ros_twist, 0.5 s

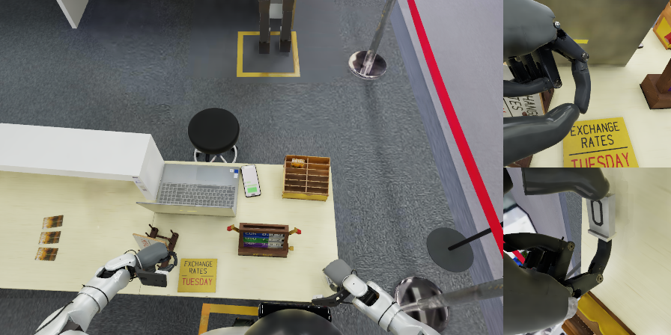R 313 -254 31, 10 -4 -99, 92 39 8, 35, tips 69 91 121, 68 127 144, 46 91 76, 21 106 83, 1 113 79. L 293 324 207, -20 -59 -78, -91 41 -7, 0, tips 58 -117 75, 55 -127 120, 32 -104 59, 13 -114 66, -8 -116 61. Camera 71 36 1385, 47 3 -88, 6 -100 0

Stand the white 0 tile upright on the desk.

right_twist: {linear: {x: 0.006, y: 0.003, z: 0.002}, angular: {x: 0.10, y: 0.01, z: -0.70}}
right_gripper: {position: 0.028}
right_thumb: {thumb_x: 0.000, thumb_y: 0.000, thumb_z: 0.000}
right_index: {index_x: 0.000, index_y: 0.000, index_z: 0.000}
right_middle: {middle_x: 0.000, middle_y: 0.000, middle_z: 0.000}
right_ring: {ring_x: 0.000, ring_y: 0.000, ring_z: 0.000}
right_little: {little_x: 0.000, little_y: 0.000, little_z: 0.000}
left_twist: {linear: {x: 0.000, y: 0.000, z: 0.000}, angular: {x: 0.00, y: 0.00, z: 0.00}}
left_gripper: {position: 0.000}
left_thumb: {thumb_x: 0.000, thumb_y: 0.000, thumb_z: 0.000}
left_index: {index_x: 0.000, index_y: 0.000, index_z: 0.000}
left_middle: {middle_x: 0.000, middle_y: 0.000, middle_z: 0.000}
left_ring: {ring_x: 0.000, ring_y: 0.000, ring_z: 0.000}
left_little: {little_x: 0.000, little_y: 0.000, little_z: 0.000}
